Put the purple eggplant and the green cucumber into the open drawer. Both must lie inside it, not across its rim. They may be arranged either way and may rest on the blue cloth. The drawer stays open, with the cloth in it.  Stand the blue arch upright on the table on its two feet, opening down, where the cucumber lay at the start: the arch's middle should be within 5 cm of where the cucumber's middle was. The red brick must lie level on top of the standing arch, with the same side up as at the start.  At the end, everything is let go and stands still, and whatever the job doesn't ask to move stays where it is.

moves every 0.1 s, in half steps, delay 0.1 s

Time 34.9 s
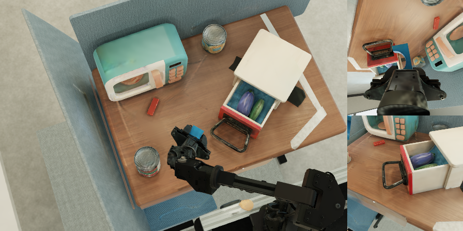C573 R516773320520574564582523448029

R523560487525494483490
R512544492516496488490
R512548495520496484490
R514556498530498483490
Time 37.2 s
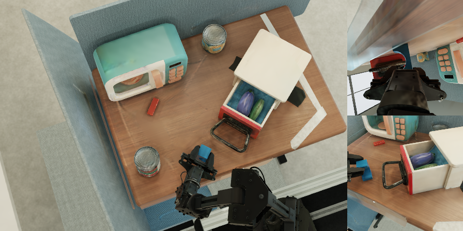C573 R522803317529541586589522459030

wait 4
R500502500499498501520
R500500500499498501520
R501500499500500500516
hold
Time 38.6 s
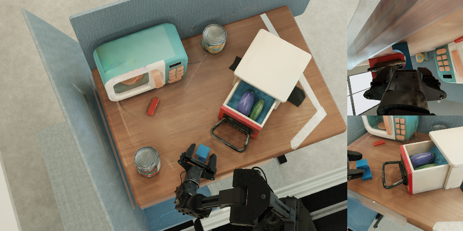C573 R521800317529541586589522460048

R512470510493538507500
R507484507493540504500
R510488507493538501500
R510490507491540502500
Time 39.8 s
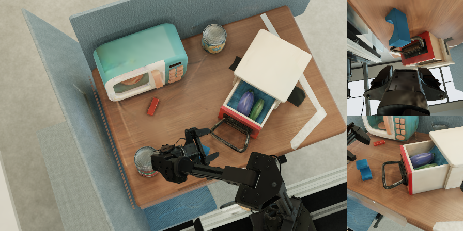C573 R526788318577554535532516407048

R492508497490540501500
R492512497491540502500
R494512497493540501500
R494514497492540500500
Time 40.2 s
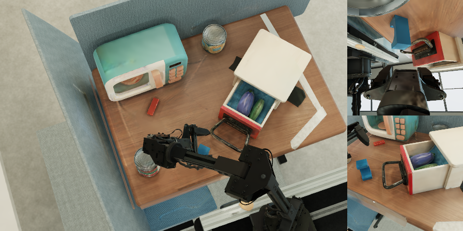C573 R523789317582557511506510401048

R496516498490540501500
R496516498491540502500
R496514498493538501500
R500510503494524500500
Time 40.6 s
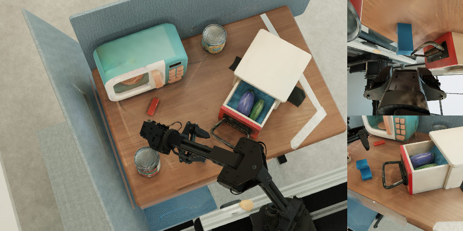C573 R522792316580558486479505402048

R500510503494520500500
R499512499494524500500
R500516500496526501500
R501510501496518501500
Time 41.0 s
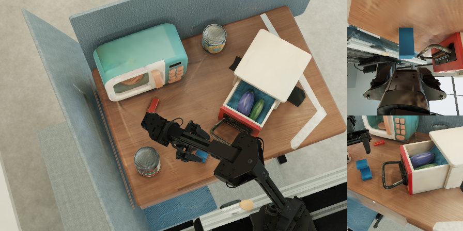C573 R521794315577558472465502406048

R503504503497508500500
hold
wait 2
R500518503
R497532506500502503500
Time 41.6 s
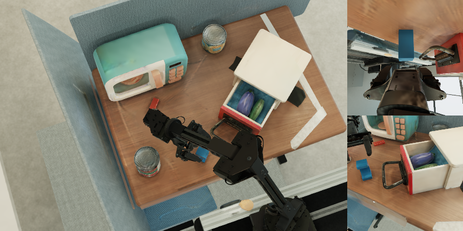C573 R521795315576557468460501408048

R498534504
R497524503
R499520501
R499520501
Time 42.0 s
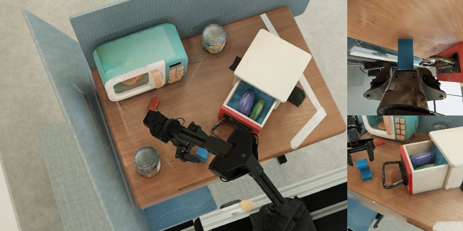C573 R521800316575557467460500408048

R499518501
R499518501
R499516501
R500516500
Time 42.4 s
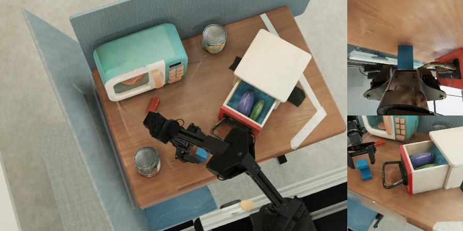C573 R521804316575557467460500408048

R499512501
R500506503
R499504501
hold
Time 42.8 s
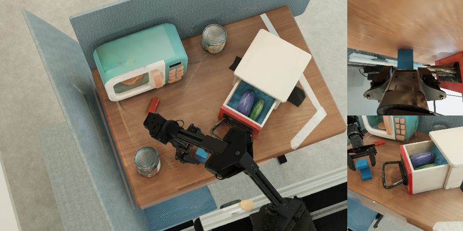C573 R521805316576557467460500408048

hold
R499502501501500501460
R500502500501500501460
R500502500501500501467
R500500500501500501472
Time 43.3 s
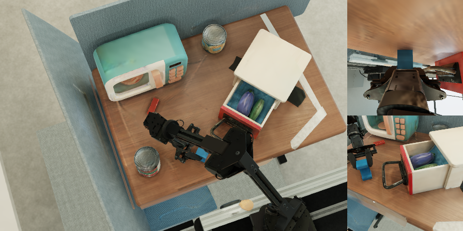C573 R521805316575557467460500408029

R500500500500500500472
R500500500500500500472
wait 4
R499490501508506506490
R500478503518512511490
R497480506525518515490
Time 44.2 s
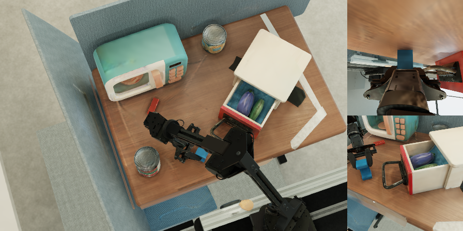C573 R520805316573560468457503410029

R497482506525520515490
R495484507525518515490
R495486507525518512490
R495488507525518512490
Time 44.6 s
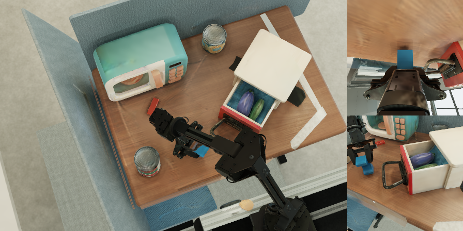C573 R519803318561574472444515418029

R495490510524518514490
R495490510524518514490
R497492511526518514490
R497494511526518514490
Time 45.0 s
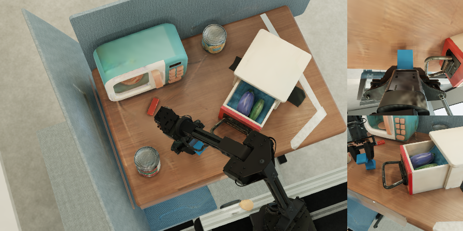C573 R517803320549585479431523431029

R497494511525518512490
R495494507525516512490
R494496505525514512490
R494498505525514512490
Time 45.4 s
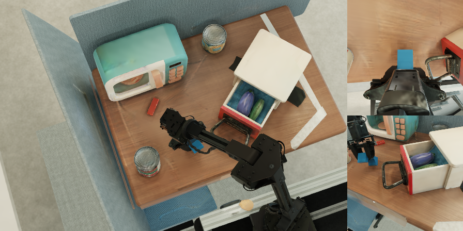C573 R515804322537592489419526447029

R494500508528514512490
R495500507528516512490
R496500504525514512490
R494502503525514512490
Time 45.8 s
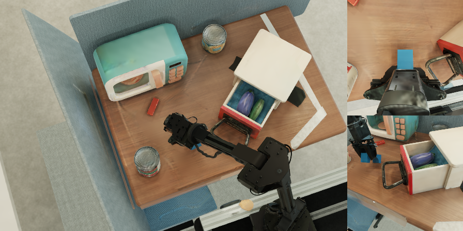C573 R514805324526596504410526466029

R496502504525514512490
R497502503525512512490
R496504501526514511490
R496504501526514511490
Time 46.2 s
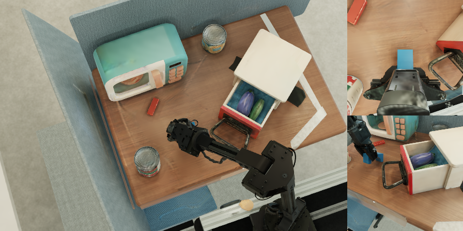C573 R513807326518596519404521484029

R496506498525512512490
R497512497524512511490
R500514497521512508490
R500508494513506502490
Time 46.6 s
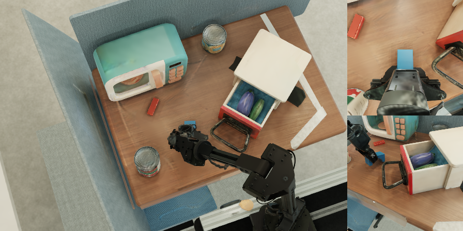C573 R513809327512593536401513501029

R499508496515506505490
R500510497524512508490
R500514494522510507490
R500516494518508505490
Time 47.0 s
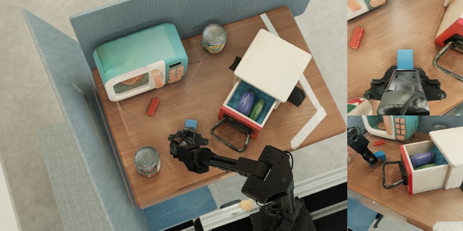C573 R512810328510587548401504514029

R500516494514506503490
R500510494507500499490
R500504494
R503504494
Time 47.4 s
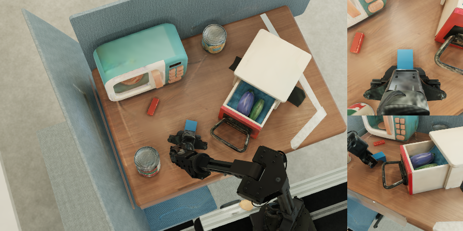C573 R512812328509583555402498519029

R502504496
R502502496
R503504494
R502504496
R502502496
hold
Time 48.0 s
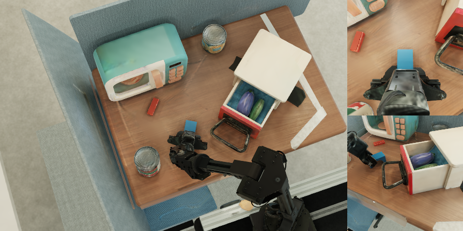C573 R512812328509583555402499518029

hold
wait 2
R501500501500500500514
R500500500501500501514
R501502499500502500511
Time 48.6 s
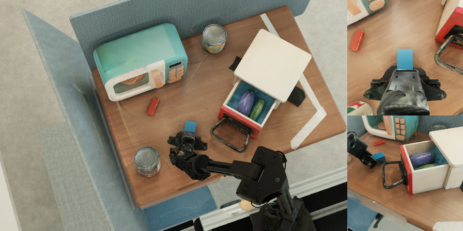C573 R512812327510583555402500518036

R496496504
R496496504
R500496503
hold
R497460503
R495422507503500503500
R475424526498506507500
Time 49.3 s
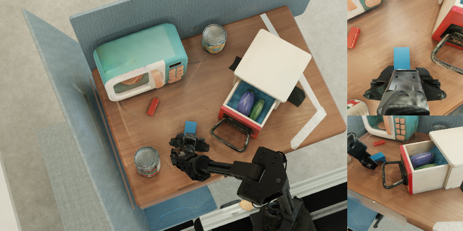C573 R513810327512583554401503517042

R459444541490512507500
R450480549487514507500
R453506552486516505500
R461518544484512501500
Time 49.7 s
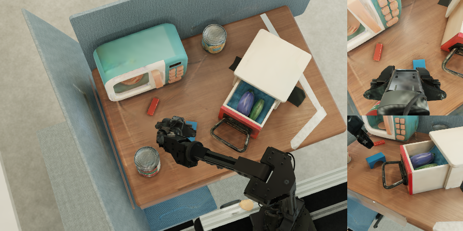C573 R503799334509587548403498522042

R460522542484512501500
R462522541486512502500
R467522536487510501500
R479518527490508501500
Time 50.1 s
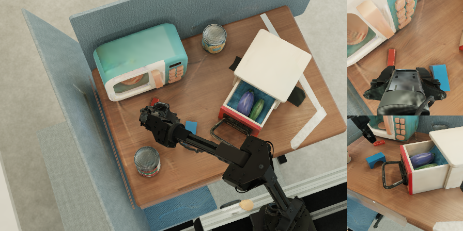C573 R494803341511592539404499529042

R482518522491506502500
R487518518492506500500
R491516517494504500500
R494514514496504501500
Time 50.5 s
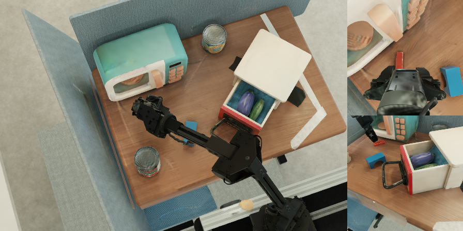C573 R490806345511594533405500533042

R495514510494504500500
R494510511
R494510511496504501500
R495512510494504500500
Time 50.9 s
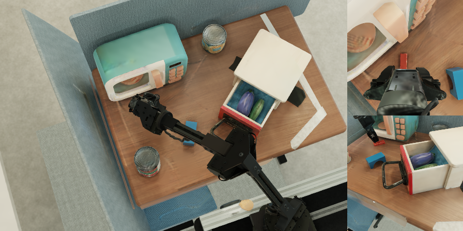C573 R488808347511594531406500534042

R500508508
R503504506
R503502503
R503500503
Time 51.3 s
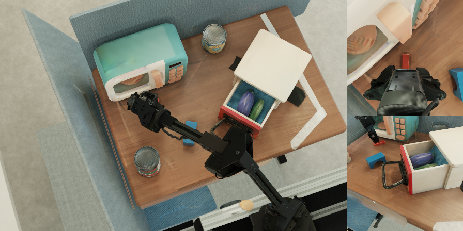C573 R487809347512595530406501535042

R503500503
hold
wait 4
R501508501501500501494
R500516500501500501494
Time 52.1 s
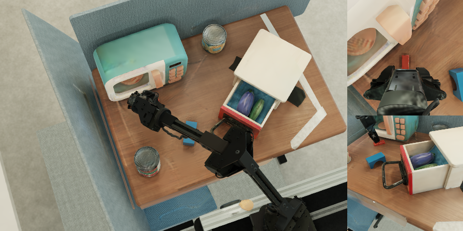C573 R487809348512595529406501535041

R501518501
R503518500
R501518499
R501518499
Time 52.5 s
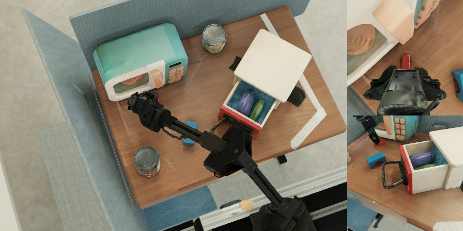C573 R487811348511595529406500535036

R503516500
R503508500
R501504499
hold
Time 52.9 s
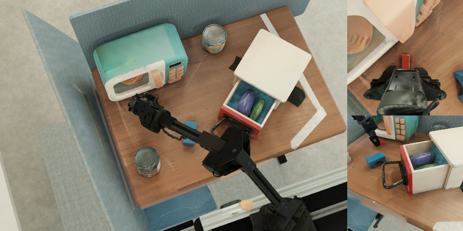C573 R487813347511595529406501534036

hold
hold
hold
hold
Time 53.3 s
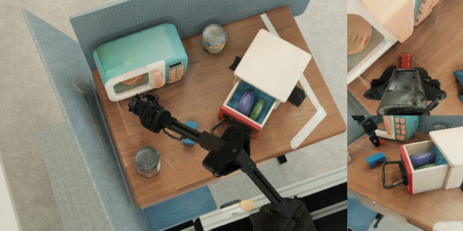C573 R487814347511595528406501535036

hold
R499500501500502500464
R500502500500502500464
R500500500500500500480
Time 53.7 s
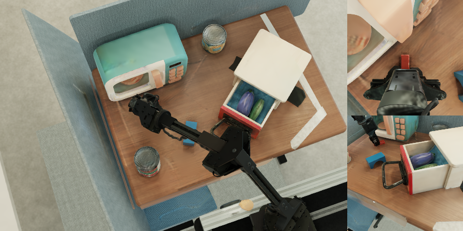C573 R487814347511595529406500535018

R500500500500500500486
R500500500500500500486
R500500500500500500486
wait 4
R506478468490494504490
R511454435483488508490
R529456435483486508490
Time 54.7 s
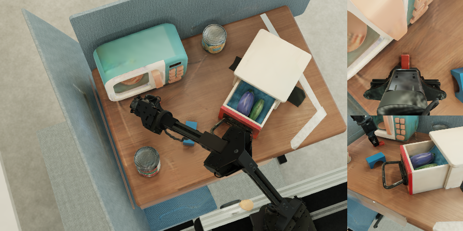C573 R489813344511596524406502534015

R539460451490484509490
R546466452490484509490
R550472460501486504490
R548476469513488502490
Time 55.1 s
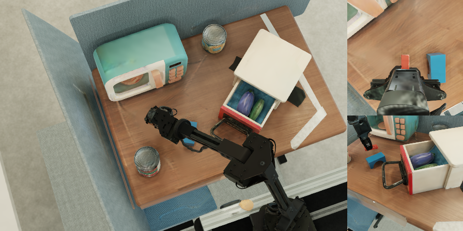C573 R498808333505599516403501523015

R541482473514488501490
R531484477511492500490
R519488485507494502490
R514494492506496503490
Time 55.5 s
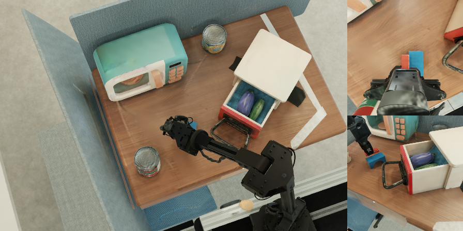C573 R507806329505597524401501517015

R516498496507498502490
R514500498506498500490
R511500500
R511500500504500502490
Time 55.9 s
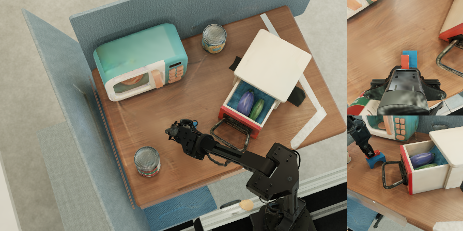C573 R510806328505596527401501515015

R511500500506498500490
R511500500
R511500500503500500490
R508498500
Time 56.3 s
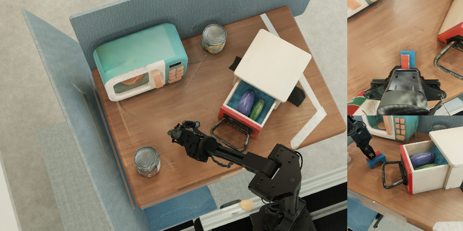C573 R511807328504595530401500513015

R504498499
hold
hold
hold
hold
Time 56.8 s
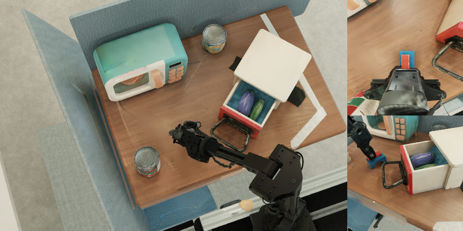C573 R512807328504595530401500513015

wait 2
R500498500501500501535
R500500500500500500535
R499500501500500500526
R499498501501500501506
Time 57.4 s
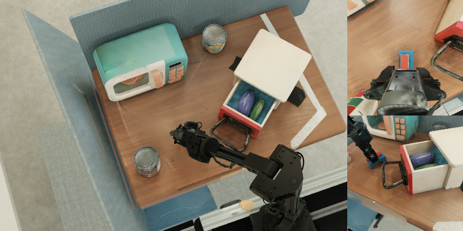C573 R513807328505595530401500513045

hold
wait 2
R499478501
R499456501499500499500
R500436500
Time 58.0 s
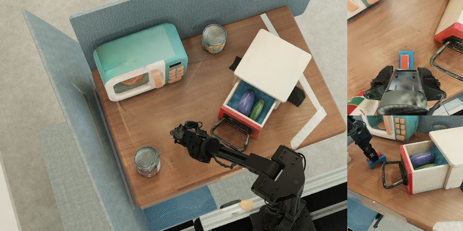C573 R513804328505595531401501514048

R497424500
R497432500
R497444500
R497470500
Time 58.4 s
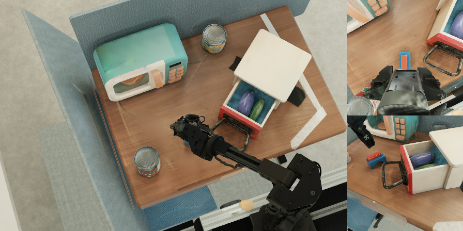C573 R513791328506595531401501514048

R497490500
hold
hold
hold
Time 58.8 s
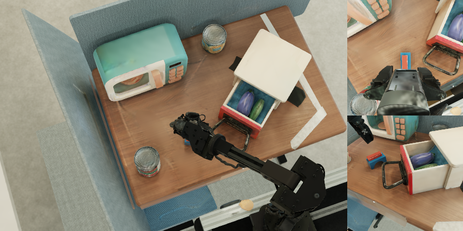C573 R513789328505595531401501514048

hold
hold
hold
hold
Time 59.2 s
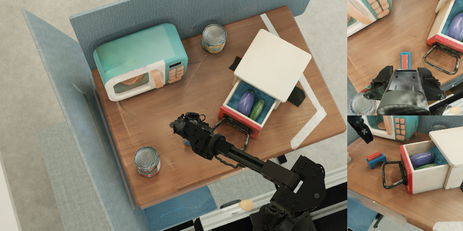C573 R513789328505595531401501514048

hold
hold
hold
hold
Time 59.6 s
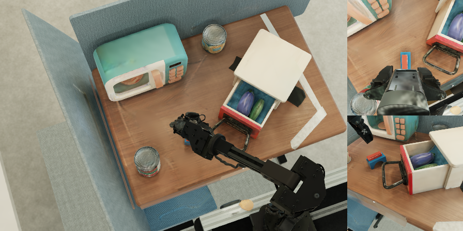C573 R513789328505595531401501514048

hold
hold
hold
hold
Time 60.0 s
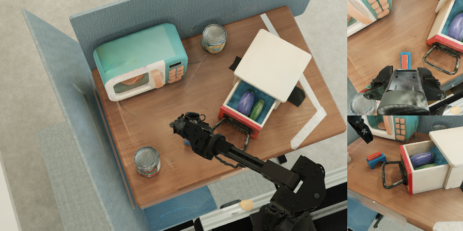C573 R513789328505595531401501514048

done
